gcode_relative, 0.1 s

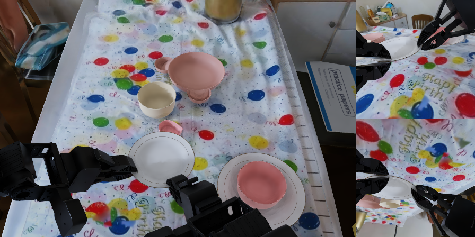R 345 -199 80, 69 40 -60, 56 23 80, 5. L 386 -99 79, 38 -71 -59, -23 54 -81, 7. Camera 16 -203 699, 64 0 -77, 0 -100 0

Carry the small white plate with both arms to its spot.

T1 G91 G1 X-4.9 Y-3.1 Z-1.9 A0.2 B-0.1 C-0.3 S0.0
T2 G91 G1 X-4.1 Y-3.5 Z-1.8 A0.2 B0.2 C-0.6 S0.0
